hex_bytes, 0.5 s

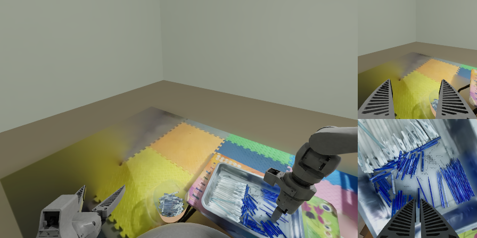R 402 644 312, 0 100 0, 84 0 54, 10. L -247 445 300, -3 35 93, 100 1 3, 119. Base. Camera 676, 0 50 87, 100 -1 0

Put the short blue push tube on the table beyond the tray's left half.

7F28258127F17FA805E7F800800800800800800027800800800
